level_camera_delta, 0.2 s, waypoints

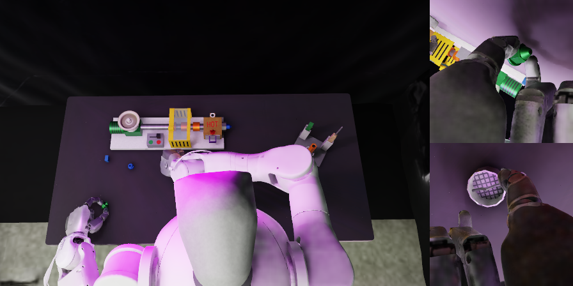R -132 1213 359, 23 90 37, 87 -2 -50, 53, tips -55 -62 202, -52 -126 202, -28 -77 98, -6 -78 91, 12 -85 82. L -407 1246 213, 42 78 46, -72 -2 69, 16, tips -44 85 193, -44 110 194, -26 79 99, -6 81 93, 13 87 83. Camera 1262, 0 94 35, 100 0 0

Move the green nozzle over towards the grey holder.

R500500500500500500503t500499500 L500487499500500500484m500500500r500500500
